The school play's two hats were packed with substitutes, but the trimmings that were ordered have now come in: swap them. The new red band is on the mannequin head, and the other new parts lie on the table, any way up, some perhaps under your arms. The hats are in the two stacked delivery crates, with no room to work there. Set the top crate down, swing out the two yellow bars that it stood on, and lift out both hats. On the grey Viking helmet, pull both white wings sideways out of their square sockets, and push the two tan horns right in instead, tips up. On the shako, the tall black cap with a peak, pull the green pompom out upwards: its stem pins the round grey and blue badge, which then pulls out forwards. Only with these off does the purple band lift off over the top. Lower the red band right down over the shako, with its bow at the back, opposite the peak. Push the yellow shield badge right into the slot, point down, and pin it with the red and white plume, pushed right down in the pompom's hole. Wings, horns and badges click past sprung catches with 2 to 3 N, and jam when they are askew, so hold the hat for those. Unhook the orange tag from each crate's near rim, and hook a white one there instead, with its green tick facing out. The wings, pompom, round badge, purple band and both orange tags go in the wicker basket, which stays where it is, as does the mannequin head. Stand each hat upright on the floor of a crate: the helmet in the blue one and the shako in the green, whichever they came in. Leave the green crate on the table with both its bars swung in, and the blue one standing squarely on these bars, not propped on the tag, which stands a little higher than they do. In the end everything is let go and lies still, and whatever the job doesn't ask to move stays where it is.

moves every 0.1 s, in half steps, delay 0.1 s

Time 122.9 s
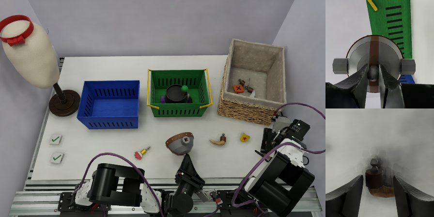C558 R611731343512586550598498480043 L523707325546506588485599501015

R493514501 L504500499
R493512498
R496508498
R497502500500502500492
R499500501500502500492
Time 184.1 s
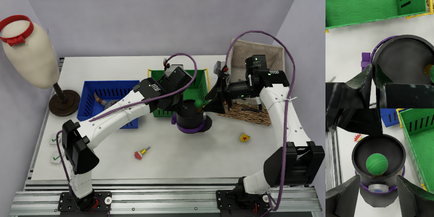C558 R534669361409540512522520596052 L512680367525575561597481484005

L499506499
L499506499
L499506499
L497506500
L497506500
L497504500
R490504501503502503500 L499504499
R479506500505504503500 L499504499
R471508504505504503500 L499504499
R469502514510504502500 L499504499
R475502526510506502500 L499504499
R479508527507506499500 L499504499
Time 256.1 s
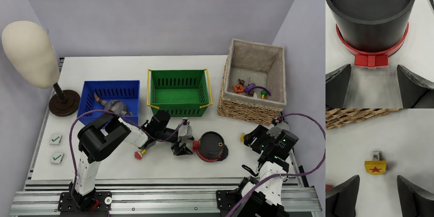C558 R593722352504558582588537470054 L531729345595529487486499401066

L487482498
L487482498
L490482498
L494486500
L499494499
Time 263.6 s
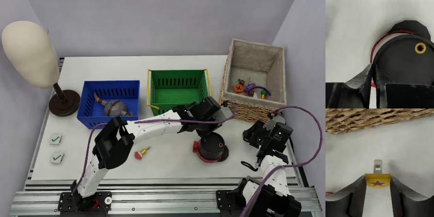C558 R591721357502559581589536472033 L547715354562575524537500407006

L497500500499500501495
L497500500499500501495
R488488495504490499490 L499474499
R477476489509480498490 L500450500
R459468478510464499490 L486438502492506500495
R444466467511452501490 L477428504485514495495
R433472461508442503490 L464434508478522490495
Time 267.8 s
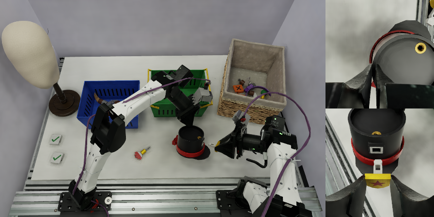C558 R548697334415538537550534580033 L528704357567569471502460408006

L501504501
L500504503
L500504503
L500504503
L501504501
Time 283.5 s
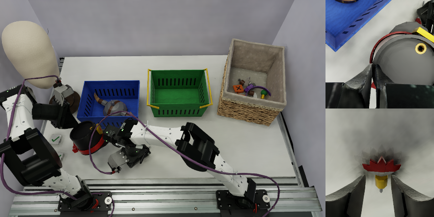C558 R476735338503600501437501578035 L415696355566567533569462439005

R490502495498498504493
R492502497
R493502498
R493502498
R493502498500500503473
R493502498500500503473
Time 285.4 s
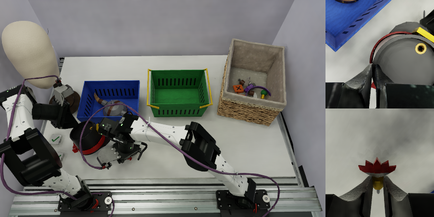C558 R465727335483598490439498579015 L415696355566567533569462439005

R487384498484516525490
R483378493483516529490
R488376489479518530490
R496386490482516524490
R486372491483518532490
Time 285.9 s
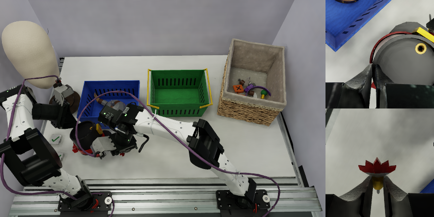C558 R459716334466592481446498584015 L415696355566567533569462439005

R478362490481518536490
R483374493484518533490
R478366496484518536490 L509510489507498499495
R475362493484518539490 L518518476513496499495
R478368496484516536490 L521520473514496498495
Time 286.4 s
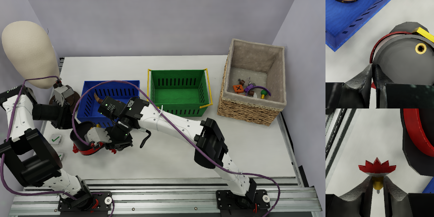C558 R453704331451583474453500588015 L415697353566567533569462439005

R476364497484516539490 L540510475524494494495
R475360496484516539490 L553504482533492489495
R475358496484516539490 L566504481538490485495
R475370496484516536490 L575494484539488478495
R476382500486516532490 L570486497540488475495
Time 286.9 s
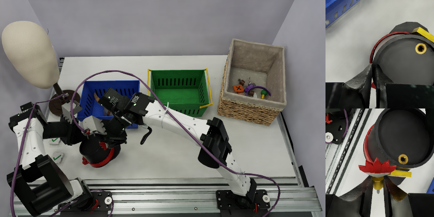C558 R446692330436570469459503591015 L425702343565563543571470436005

R484398503489514526490 L553484509533490473495
R497414505493512519490 L549480513530492473495
R507422507498508515490 L543476515525494474495
R512428508502508511490 L536478513522496477495
R518436508502506509490 L533472513521498476495
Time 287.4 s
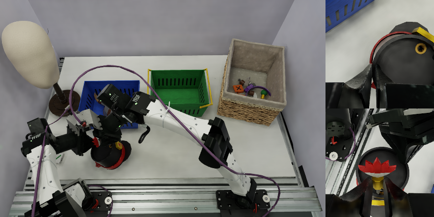C558 R441687329428562468463506593015 L434703339565550557574475437005

R522442510502506509490 L529474514518498476495
R524450508504506507490 L529478514516498475495
R522460507503504506490 L522480513512500481495
R522476507 L518472517511500482495
R521486508 L512464519512500484495
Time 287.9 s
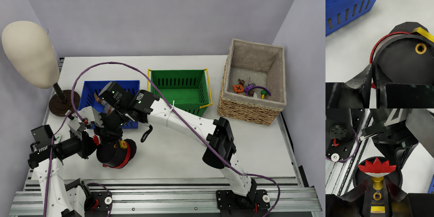C558 R442683329426560469464504593015 L438702339566541563574474438005

R521492508 L512464519512502481495
R521486508 L511468515511502482495
R516476509504502504490 L509472513509504484495
R514468506505502506490 L508476512509504489495
R512464505504502507490 L506480513508504491495
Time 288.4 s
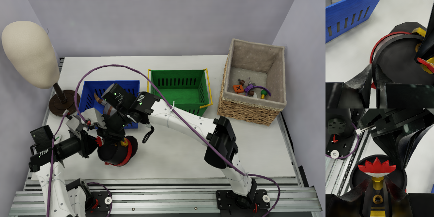C558 R444687330427561468465506593015 L439699339567536565574473438005

R512466505505502506490 L505482512508504491495
R514468506504502504490 L504482513509504492495
R512468505504502504490 L504482513509504492495
R512472505 L504486510507504493495
R508480503 L502490509503502495495
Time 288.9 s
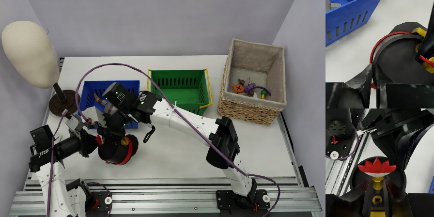C558 R444684330425559469465504593015 L440698340569533565573473437005

R507494502 L501496504
R503508500
R501514501
R503514500
R500512500
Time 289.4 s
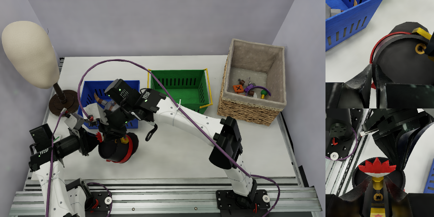C558 R445680331424558471465502594015 L440697341570530565571472436005

R500512500
R500512500
R500510503
R498510504
R498508504
R503512506499500501490
R507514507500500506490
R507514507
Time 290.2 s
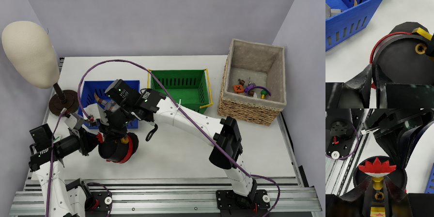C558 R446682331425559470466504594015 L440697341570530565571472436005

R501494504501498510490
R501480504502500509490 L500494500
R503480506503500506490 L500494500
R503480503503500506490 L501494501
R503480503503500506490 L500494503
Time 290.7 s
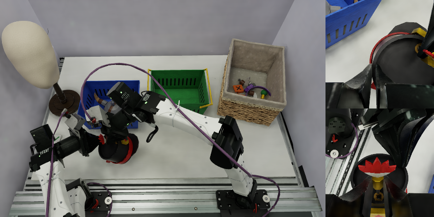C558 R446685331425558469465505594015 L440698341570531565572471437006

R501482501503500506490 L500494503
R503484500503500506490 L500494503
R501488499 L500494503
R499492499 L500494503
R499496501 L499494501
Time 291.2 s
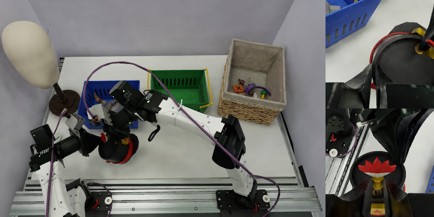C558 R447684332424558470466504594015 L440698341570531565572471437006

R499502501 L499494501
R500506500 L500494503
R500506497 L500494503
R502508496 L500494503
R500508494 L497494503
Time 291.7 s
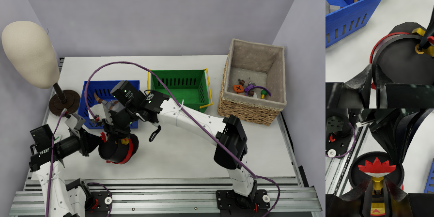C558 R448684332423556471466502594015 L440698341570531565572471437006

R500508494 L499494501
R500510494 L499496501
R502510496
R500510497
R500508497
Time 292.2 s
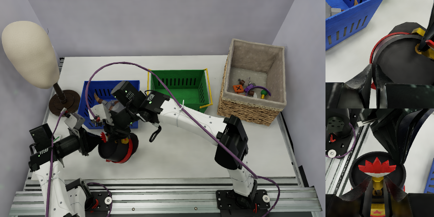C558 R448684332422556471466501594015 L440697341570531565572472436006

R500508497
R500508497
R501508499
R500508500
R500508500
R500506500
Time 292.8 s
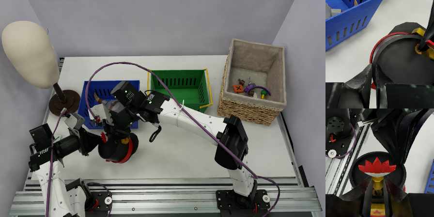C558 R448684332423556470465502594015 L440696341570530565571472436006

R500508500
R500506500
R499506499
R500506500
R499504501
R499504501
R497504500
R497504500
R499504501
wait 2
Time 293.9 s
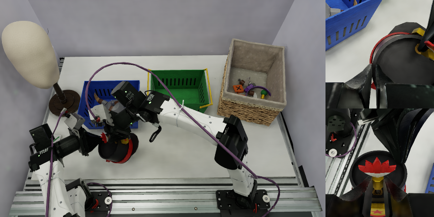C558 R448684332423556470465502594015 L440697341570530565571472436006

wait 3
R501502501
R504504502501500504490
R507510502
R510514502
R507502502503500506490
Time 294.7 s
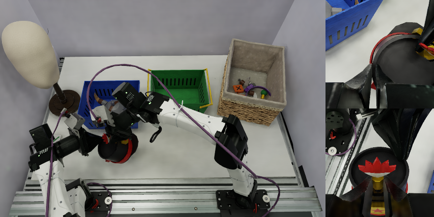C558 R449688333424557469466505594015 L439697341569531565572473436006

R507492502505500509490 L504498499
R511496503505500506490 L507496499
R511498503505502503490 L507496499
R511498503 L507496499
R510498502 L506496497
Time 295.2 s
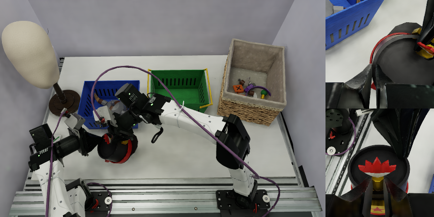C558 R449689333422554468465504593015 L439697341569532565573473437006

R511498503 L504494499
R511498503 L504494499
R510498502 L504496499
R510498502 L503496500
R508502503
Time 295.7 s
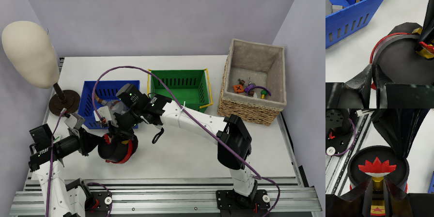C558 R449688333422553469464502593015 L439697341569532565573471438006

R507504505
R507506505
R505506503
R505506503
R506506500
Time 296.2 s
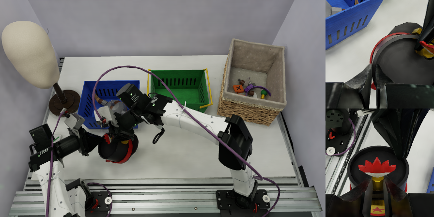C558 R450688333421554470465502594015 L439697341569531565572471437006

R504506499
R504506499
R503504497
R503504497
hold
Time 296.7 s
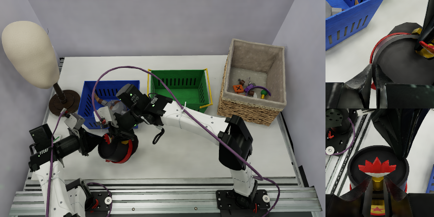C558 R450688333422554470465501594015 L439697341569531565572472436006

hold
R501502499500498500520
R501502499500498500520
R501502499499498499518
R500500494
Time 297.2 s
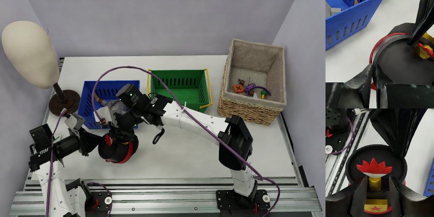C558 R450688333422555471466500594033 L440697341570530565572472436006

R500500494
R499500496
R499500496
R518486502
R535476509
R553456509500500506500
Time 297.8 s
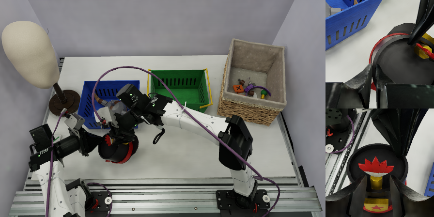C558 R451688333422555470464501593034 L440697341570530565571472436006

R569436505504504507500
R561438502507506510500
R553434485513506515500
R541426474520504522500
R542426460523504525500
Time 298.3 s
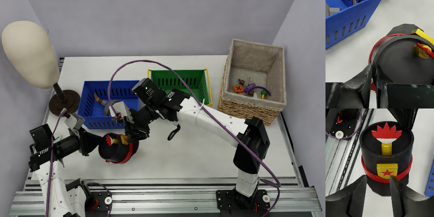C558 R466684333424558472468505595034 L440697341570530564571470436006

R539430457524508527500 L501478504
R538444455526510525500 L505454506
R516458473521508524500 L505452506
R502464485517510522500 L513434518501496507495
R492468497516510521500 L521434524498494507495
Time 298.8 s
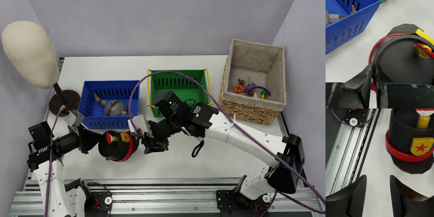C558 R480680322422559478471497596034 L441692341571529564570471435006

R492474497513510518500 L522432531497492508495
R485466498513506521500 L520430549499484511495
R474456504511504525500 L518434565498478513495
R467456508510504523500 L523438576499476514495
R464460511510502523500 L521440589499472514495
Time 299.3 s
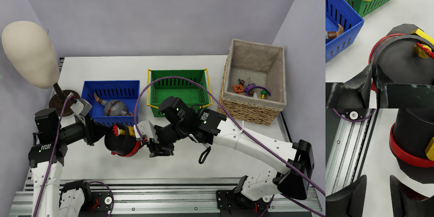C558 R484681320423561482474495596034 L451680344575532559567470432006

R463458509510502523500 L519440599503468516495
R463458509510502523500 L519436602508466517495
R465460509510500523500 L521436605513466518495
R470464511509500522500 L523436606515466516495
R474468513508500517500 L524432608518466517495
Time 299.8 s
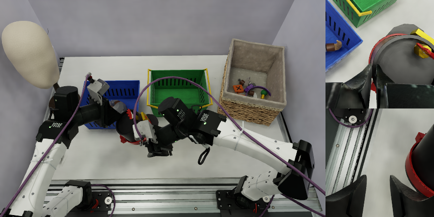C558 R483680320421559483475493597034 L461675355570542557571468437006

R480476510506500513500 L528432609519466515495
R485482508504500510500 L529432611520466517495
R488488505504500507500 L531434609519466515495
R494492503 L531436609519466515495
L531440607519466515495
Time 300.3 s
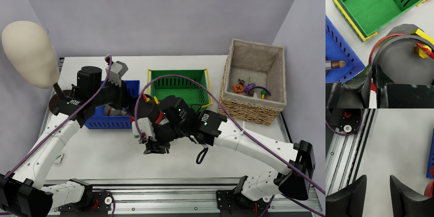C558 R480677321417554486476488596034 L472670370562549561577474442006

L530448602518468517495
L531454598515468516495
L534458598515468516495
L534458595515468516495
L536464594516468518495
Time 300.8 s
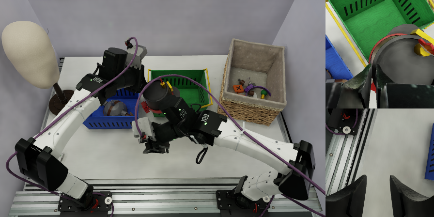C558 R479676321416553486476488596034 L484669385553555564583481448006

L536468591516468518495
L535470590516468518495
L531476585516468518495
L526478576515470516495
L518480568516470515495
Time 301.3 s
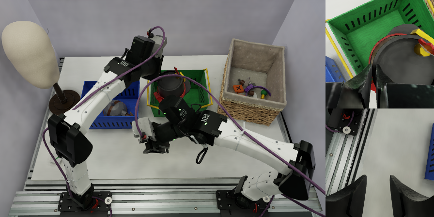C558 R479676321416553486476488596034 L497671398543561567588488454006

L508476557516474512495
L495468542518476511495
L491466538518478508495
L488464535519478507495
L492464536521480505495
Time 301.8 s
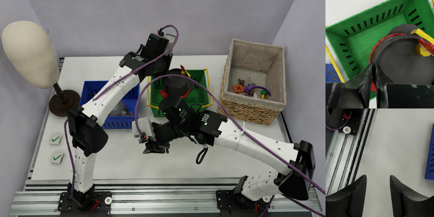C558 R479676321417553486476488596034 L502676404536565567591492459006

L495468537521482505495
L494468535521482505495
L494466535521482505495
L494462535521482505495
L494458535522482504495
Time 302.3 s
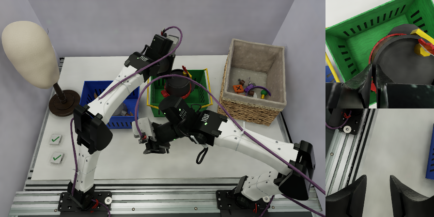C558 R480676321417554486476488596034 L504679406533566567592494460006

L490456531521484503495
L484454527521484503495
L483452526521484503495
L483450526521484503495
L484450527521484503495
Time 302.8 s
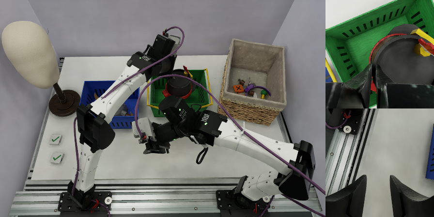C558 R480676321417554486476488596034 L505680407533566567592495461006

L484450527521484503495
L484454525521486503495
L483468520517488504495
L486480515511490503495
L489482512510492502495
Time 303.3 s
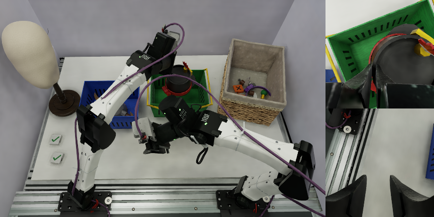C558 R480676321417554486476488596034 L504676409529563572593497464006

L491484508508494500495
L497486505506498500495
L499490501
L500494497
L500494494
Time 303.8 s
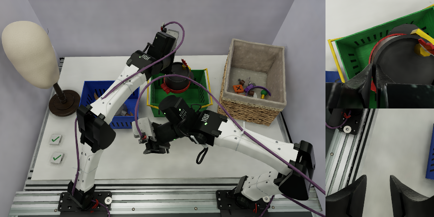C558 R480676321417554486476488596034 L503674411526560575595500467006

L500494494
L499496496
L500496497
L500496497
L499496496
L499496496
L500496497
L500496497
L500522500495504497495
L503548503492506497495
L505578506488508495495
L511598509486508496495
L512606516486506499495
L506602522487502501495
L503602527490498501495
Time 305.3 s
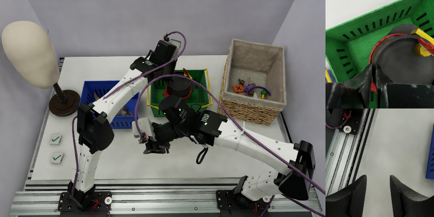C558 R480676321417554486476488596034 L505686408531565569593497462006

L501618528488496505495
L496614522487494506495
L496618520487494509495
L493616517488494508495
L493610517488492508495
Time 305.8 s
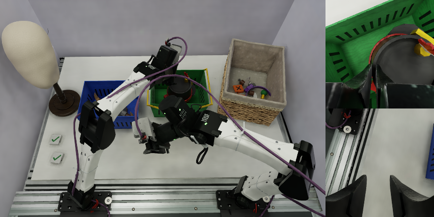C558 R480676321417554486476488596034 L507694410531566568592496462006

L492598515490492507495
L494594514490492507495
L491592511490492507495
L491590511490492507495
L491592511490492507495
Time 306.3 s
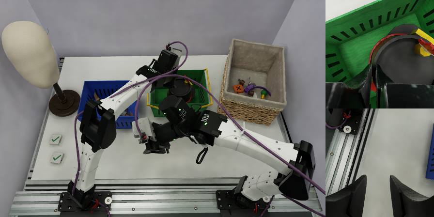C558 R480676321417554486476488596034 L507699411531566568592497462006

L490592509490492507495
L488592508490492507495
L488590508490492507495
L490588507490492507495
L490580507490492507495
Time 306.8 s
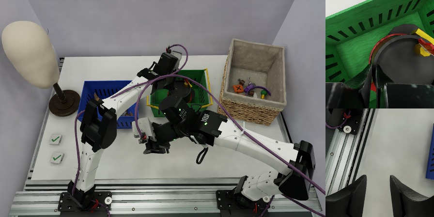C558 R480676321417554486476488596034 L507703411530566568592497462006

L490578507490492507495
L488576505490492507495
L488574505490492507495
L487574504487492506524
L487574504487492506524
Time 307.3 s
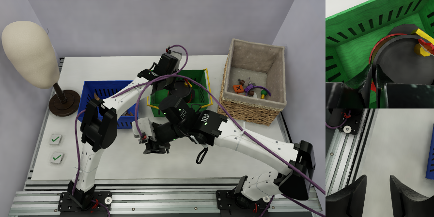C558 R480676321417554486476488596034 L508704412530566569593497462007

L487570501488494508521
L482564495488496511500
L481548490488498511500
L482526492491498508500
L488510495496498504500
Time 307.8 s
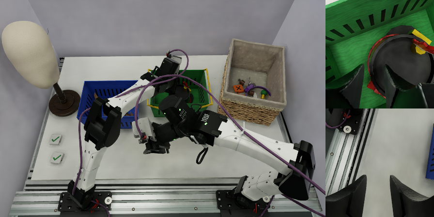C558 R480676321417554486476488596034 L508712412528568567594496465028

L490502495
L493500495
L495500494
L496498496
L499498499
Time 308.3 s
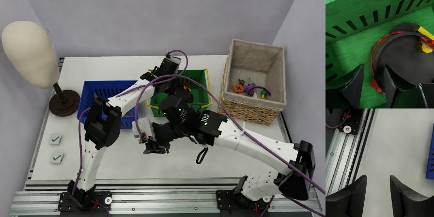C558 R480676321417554486476488596034 L506713412526570567594497466028

L500496497
L500494500
L500494500
L501494501
L503494500
L501494501
L501494501
L501494501
L500478497
L499464496
L496446493
L496428490
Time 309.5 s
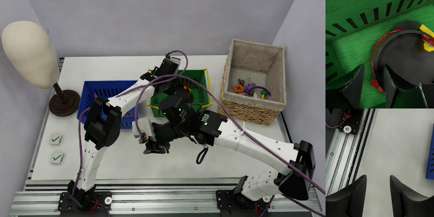C558 R480676321417554486476488596034 L506714411526571566594498466028

L496400490
L498374491507502496500
L483348475507500493500
L466336456505500493500
L470370457
